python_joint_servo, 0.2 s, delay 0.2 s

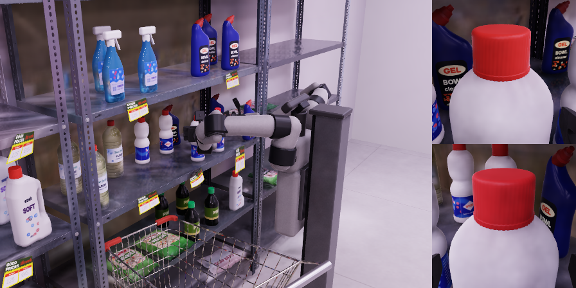R joints -87 75 -100 -102 89 -34 -22, 533 -212 154, 78 63 0, 63 -78 0, 89. L joints -94 38 -102 -102 90 -36 8, 542 -47 158, 70 -72 1, -72 -70 -1, 89. Torso joints 480. Base. Camera -611 1555 802, 51 -79 -34, -84 -55 0
right.servo_j([-1.516, 1.308, -1.754, -1.786, 1.558, -0.595, -0.389])
right.gripper.move(0.089)
left.servo_j([-1.644, 0.659, -1.787, -1.786, 1.570, -0.621, 0.144])
left.gripper.move(0.089)
torso.move(0.480)
base.move(0.000, 0.000, 0.000)

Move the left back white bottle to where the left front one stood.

right.servo_j([-1.519, 1.357, -1.788, -1.809, 1.548, -0.595, -0.409])
right.gripper.move(0.090)
left.servo_j([-1.656, 0.720, -1.838, -1.848, 1.557, -0.626, 0.137])
left.gripper.move(0.090)
